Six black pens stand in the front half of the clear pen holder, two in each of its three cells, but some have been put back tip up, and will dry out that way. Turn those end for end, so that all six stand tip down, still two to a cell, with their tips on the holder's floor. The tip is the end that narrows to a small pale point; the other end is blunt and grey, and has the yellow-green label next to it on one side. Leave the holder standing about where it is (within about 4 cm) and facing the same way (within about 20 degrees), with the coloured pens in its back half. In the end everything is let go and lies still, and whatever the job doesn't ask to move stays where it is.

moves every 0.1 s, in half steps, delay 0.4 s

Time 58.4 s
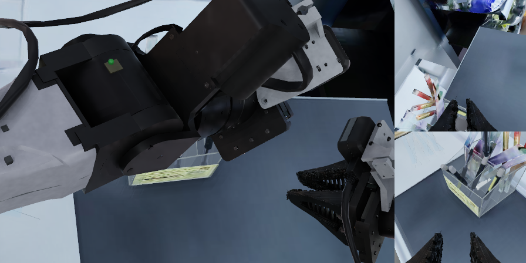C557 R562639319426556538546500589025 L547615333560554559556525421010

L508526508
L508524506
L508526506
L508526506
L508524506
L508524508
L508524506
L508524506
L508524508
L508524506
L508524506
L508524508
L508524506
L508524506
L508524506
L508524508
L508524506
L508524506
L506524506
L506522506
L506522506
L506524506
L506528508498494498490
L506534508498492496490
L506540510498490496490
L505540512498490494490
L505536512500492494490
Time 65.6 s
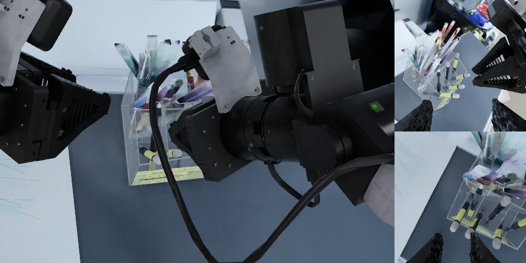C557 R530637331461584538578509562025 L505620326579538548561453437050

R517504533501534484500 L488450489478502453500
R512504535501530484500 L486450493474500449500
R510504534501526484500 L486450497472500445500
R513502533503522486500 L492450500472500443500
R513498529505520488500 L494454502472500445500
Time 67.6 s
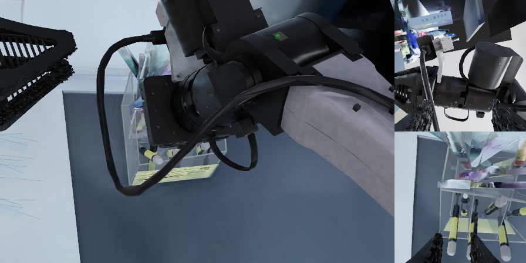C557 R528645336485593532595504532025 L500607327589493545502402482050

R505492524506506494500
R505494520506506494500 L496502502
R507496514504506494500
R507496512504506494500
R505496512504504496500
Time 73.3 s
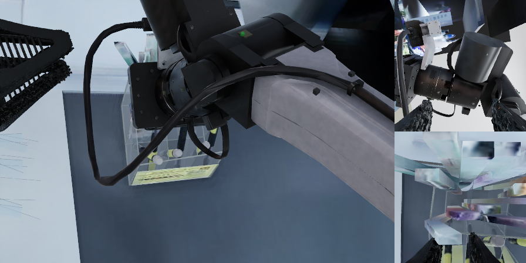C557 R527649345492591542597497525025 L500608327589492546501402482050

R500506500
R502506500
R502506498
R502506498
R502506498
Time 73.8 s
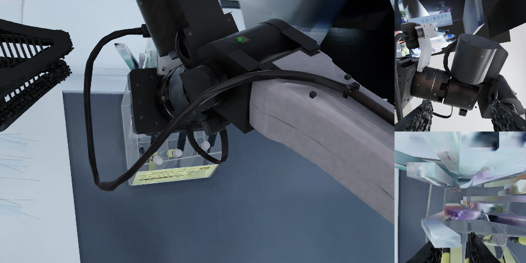C557 R527651344492591541597497525025 L500608327589492546501402482050

R502506498
R502506498
R502506498
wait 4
R500500500500500500475
R500500500500500500475
R500500500500500500492
R500500500500500500494
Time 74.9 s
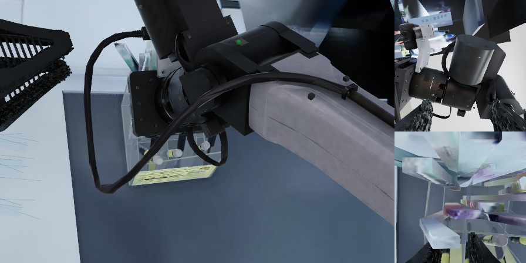C557 R528651344493591541597497525025 L500608327589492546501402482050

R500500500500500500494
R500500500500500500494
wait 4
R502488498502500500494
R502478494506500500494
R505450484512500501494
R509424474520500501494
R513392467528500505494
R518374461532502505494
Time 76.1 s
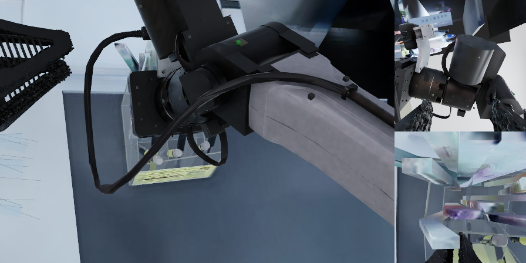C557 R528651344493591541597496525007 L500608327589492546501402482050

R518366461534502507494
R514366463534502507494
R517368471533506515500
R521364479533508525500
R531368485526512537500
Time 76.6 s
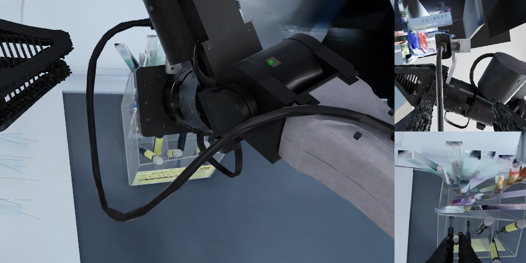C557 R527637340490584554596495526003 L500608327589492546501402482050

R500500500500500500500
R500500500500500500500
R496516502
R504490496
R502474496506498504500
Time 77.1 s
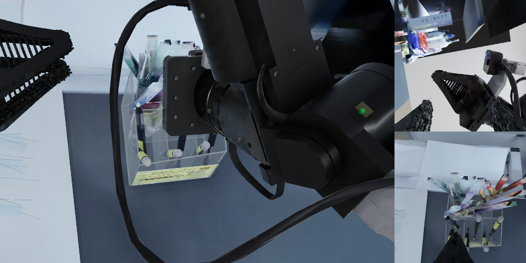C557 R529620335484573567597500524000 L500608327589492546501402482050

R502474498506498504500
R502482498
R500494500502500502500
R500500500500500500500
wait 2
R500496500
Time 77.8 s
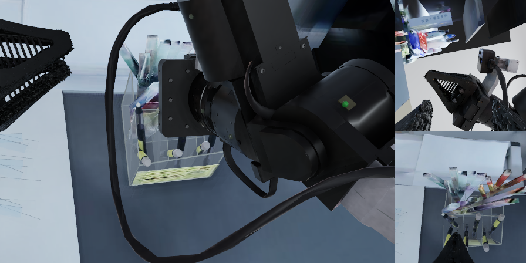C557 R529623336486575565597499523000 L500608327589492546501402482050

R500494500
R500494500
R500494500
R500494500
R500494500
R500496500
R500496500
R500496500
R500496500
R500496500
R500496500
R500496500
R500496500
R500496500
R500496500
R500496500
R500496500
R500496500
R500496500
R500496500
R500496500
R500496500
R500496500
R484522497492496496526 L492500498
R466546497482492489526 L484500497500496500500
R466550497482492489517 L484500497
R466566499477492485500 L472494491502494498500
R474564497475492487500 L466484489504494496500
R474562497473492487500 L461478486506492496500
R478558497474490489500 L467468487508494494500
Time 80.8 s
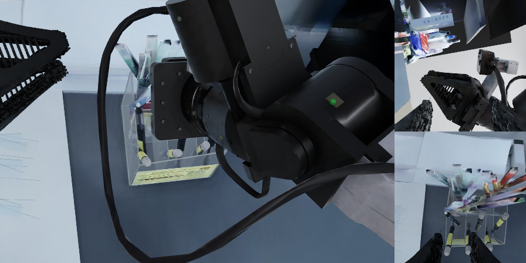C557 R526626336486577562597497525025 L499610328588493547501401484050

R484552495476490489500 L475464487508496494500
R490540494478490491500 L482468489508498494500
R492536496480490491500 L486472489508498494500
R494534496482490491500 L489474487506498494500
R496534496482492491500 L491472488506498494500
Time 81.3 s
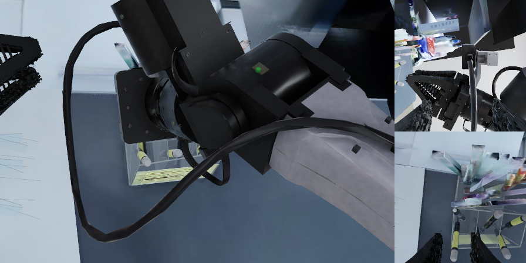C557 R522636337491584553596493528025 L493612327586495550503401486050

R498534496482494491500 L490466490508498494500
R500530496484494491500 L492466492508500494500
R508528494484496489500 L492470492508500494500
R514528495487496487500 L494470492506500494500
R514524495488496489500 L496470492506500494500
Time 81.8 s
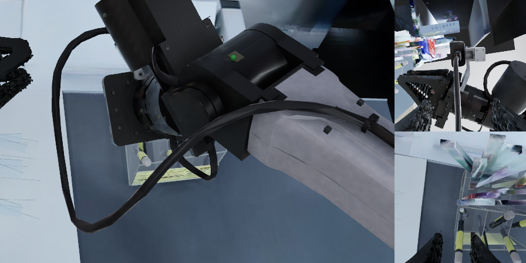C557 R520640337492587548595491531025 L492612327586495551503401486050

R512524497488498491500 L496472492506500494500
R512522497488498491500 L496472492506500494500
R512522497488498491500 L496472492506500494500
R510522496488498491500 L496470492508500494500
R510522496490498492500 L496470492508500494500
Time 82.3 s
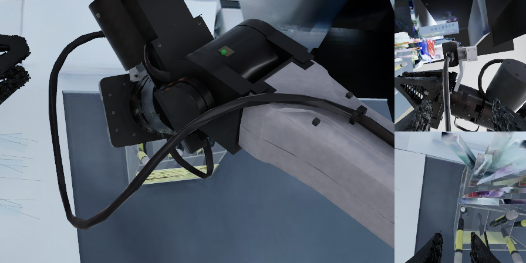C557 R521641337494588546594490532025 L491612327585495552503401485050

R508520496490498492500 L496474492506500494500
R508520496490498494500 L496476492506500496500
R508520496490498494500 L496478492504500496500
R508520496490498494500 L496478492504500496500
R508520496490498494500 L498480492
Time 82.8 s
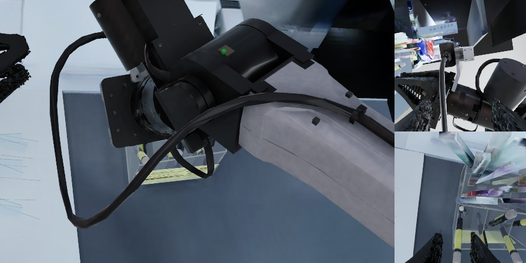C557 R521641337494589546594489532025 L491611327585494552503401485050

R508520496490498494500 L498482492
R508518496490498494500 L498484494
R504512496492498496500 L498484494
R500504496 L498482494
L498482492
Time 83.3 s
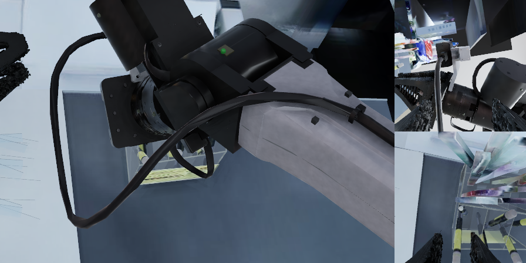C557 R521642337495589545594489532025 L491610327585493552502401484050

L498484494
L498484494
L498484494
L498484494
L498484494
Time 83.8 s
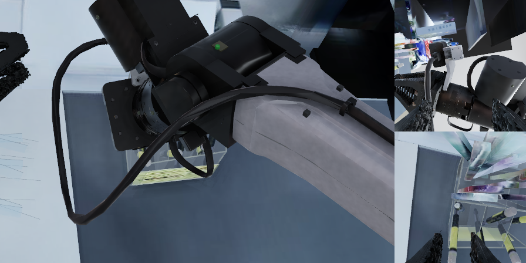C557 R522644336497590543594487533025 L491610327585493552502401484050

L498484494
L498488494
L500494496
hold
hold
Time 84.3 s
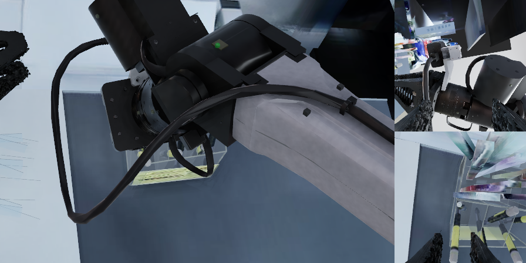C557 R522644336497591542594488533025 L491609326585493552502401483050

hold
R500508510504502498500
R497514518506504496500
R497524526508506492500
R499524532510508492500
R499516532512508495500
R499508530514508495500
R499506530514508497500
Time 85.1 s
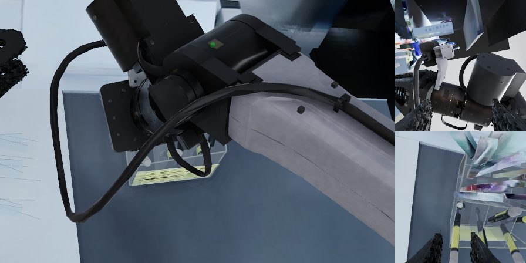C557 R522645336498591541593487533025 L491608326585492552501401483050

R499506528514510497500
R499502524514508497500
R499500524514510499500
R499502524514508499500
R499502522512508499500
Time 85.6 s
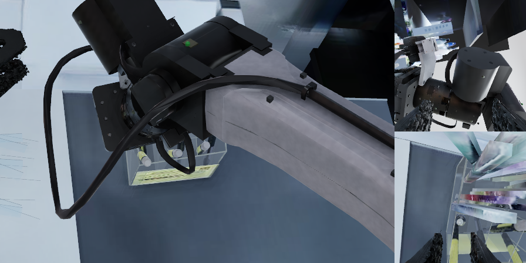C557 R522650339503591542593483532025 L491608326585492552501402483050

R499502518510508498500
R501498514510508498500
R501496512510506498500
R500494510510506500500
R500494510508506500500
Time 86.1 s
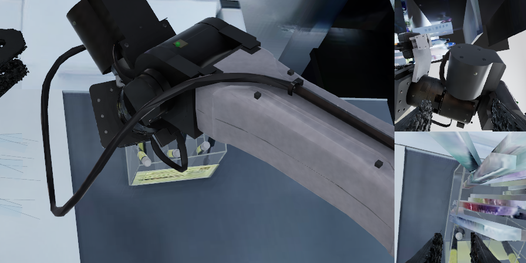C557 R522652341505590543593481530025 L491608326585492552501402483050

R500494510508506500500
R500494510508506500500
R500494510508506500500
R500494510508506500500
R500494510508504500500
R498496508506504500500
R498498506
R498498504
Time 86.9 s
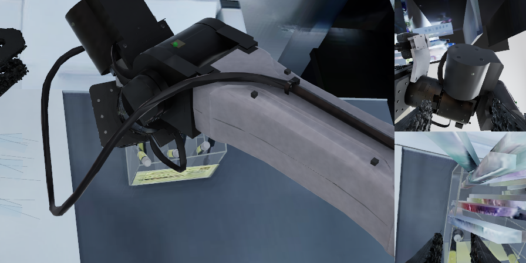C557 R522652342506590544594480529025 L490608326585492552501402483050

R496498502
R496498502
R496498502
hold
R498500502502498500474
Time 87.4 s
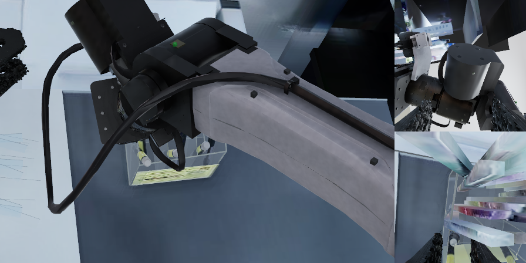C557 R522651343507589545594479526025 L490608326585492552501402483050

R498500500502498500474
R496500500502498500492
R498502500502498498494
R498500500502498498494
R498502500502498500494
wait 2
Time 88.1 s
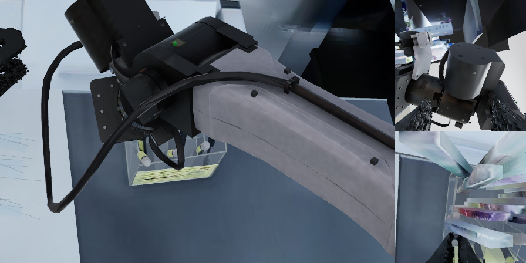C557 R522651343506589546594480526007 L490608326585492552501402483050

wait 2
R500490496504498500494
R504480494506498502494
R511456484512498509494
R515430477517498513494
R519398467523496521494
R520378463527496525494
R524376455529496527494
R526380451529494527494
R530392453525496529494
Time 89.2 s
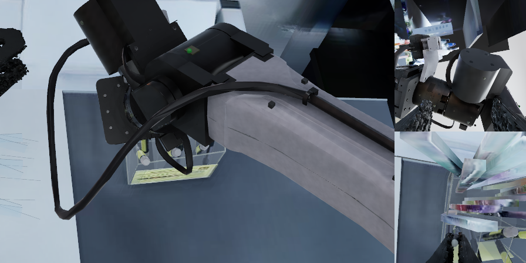C557 R523646342503586550595482525007 L490608326585492552501402483050

R532400459521498533494
R531416467514500541494
R531430473508500548494
R525442477506500554494
R509444478505498558494
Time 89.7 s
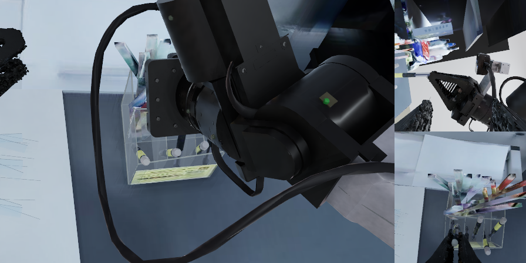C557 R526623336487574566597495524007 L490608326585492552501402483050

R493450478507494562494
R485452477509494564494
R479456479509494564494
R473454479511494567494
R467458481513496569494
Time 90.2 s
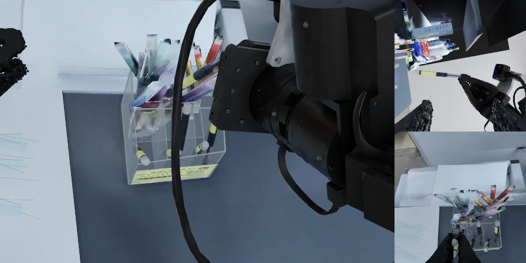C557 R534608333473562574596518520007 L490608326585492552501402483050

R465462480515496569494
R459464480517496569494
R455462480517496571494
R447462480519496571494
R449462482521498571494
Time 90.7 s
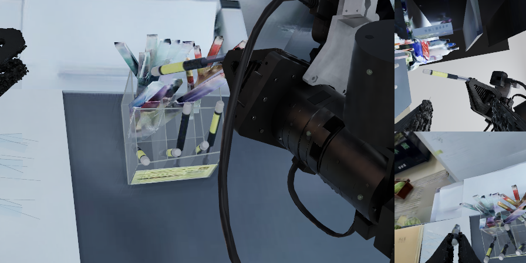C557 R534605330456545578584551518007 L490608326585492552501402483050

R451466484521502571494
R458466488521506573494
R460464488523508575494
R466462493523510571494
R478458495519508559494
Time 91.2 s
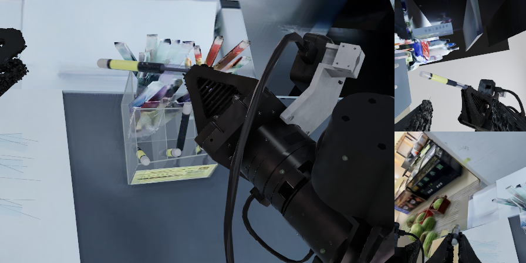C557 R526607327445527579565573520007 L490608326585492552501402483050

R488460497518508553494
R494460496518506549494
R490466492516504545494
R490474490514502539494
R495472488512500535494
